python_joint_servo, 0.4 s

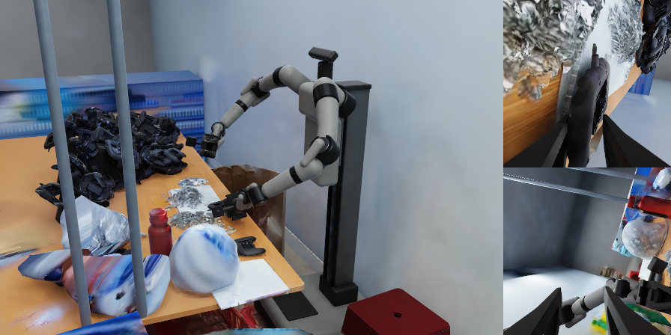R joints -36 68 -60 -90 118 28 -70, 436 -178 225, 43 86 28, 28 16 -95, 35. L joints -34 44 -61 -81 115 34 -17, 424 44 33, 24 -87 -44, 11 -43 90, 28. Camera 933 1689 832, -33 -88 -34, -94 35 0
right.servo_j([-0.633, 1.190, -1.053, -1.566, 2.058, 0.492, -1.219])
right.gripper.move(0.035)
left.servo_j([-0.587, 0.766, -1.066, -1.412, 2.002, 0.600, -0.290])
left.gripper.move(0.028)

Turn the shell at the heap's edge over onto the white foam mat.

right.gripper.move(0.036)
left.servo_j([-0.589, 0.747, -1.062, -1.413, 2.011, 0.597, -0.268])
left.gripper.move(0.037)
